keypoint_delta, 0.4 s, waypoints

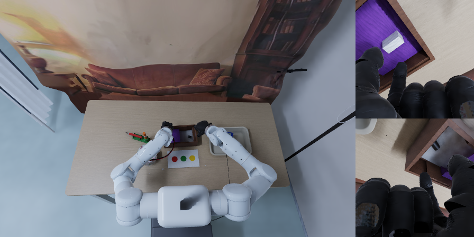R 144 1262 606, -49 86 -17, 7 -16 -98, 40, tips 2 -125 192, 3 -172 195, -5 -135 119, 4 -134 105, 26 -135 103. L -58 1316 629, 27 96 -11, -7 14 99, 31, tips 14 131 193, 18 174 189, -2 143 106, 14 142 90, 39 133 86. Camera 1410, 0 87 50, 100 0 0

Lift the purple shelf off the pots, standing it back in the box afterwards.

R500500500500501504500499496t500500500i500500500m500500500 L499537500501500492500500503t501501499i500499500
